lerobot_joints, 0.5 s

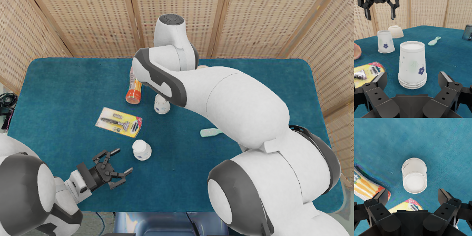R joints 11 41 14 -83 2 119 26, 635 49 131, -15 15 -98, -76 -65 1, 85. L joints -10 26 30 -162 -111 92 134, 370 180 65, 60 -75 -27, -78 -63 1, 84. Camera 220 -22 889, 37 0 -93, 2 -100 0
{"right_j1.pos": 10.9, "right_j2.pos": 41.5, "right_j3.pos": 14.3, "right_j4.pos": -83.1, "right_j5.pos": 1.9, "right_j6.pos": 119.1, "right_j7.pos": 25.9, "right_grip.pos": 100, "left_j1.pos": -10.0, "left_j2.pos": 26.2, "left_j3.pos": 30.0, "left_j4.pos": -161.6, "left_j5.pos": -110.9, "left_j6.pos": 92.2, "left_j7.pos": 133.9, "left_grip.pos": 99}

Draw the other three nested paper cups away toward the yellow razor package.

{"right_j1.pos": 10.0, "right_j2.pos": 39.8, "right_j3.pos": 15.0, "right_j4.pos": -85.1, "right_j5.pos": 2.7, "right_j6.pos": 119.2, "right_j7.pos": 26.3, "right_grip.pos": 100, "left_j1.pos": -9.0, "left_j2.pos": 26.6, "left_j3.pos": 28.8, "left_j4.pos": -161.0, "left_j5.pos": -110.8, "left_j6.pos": 92.7, "left_j7.pos": 134.0, "left_grip.pos": 99}
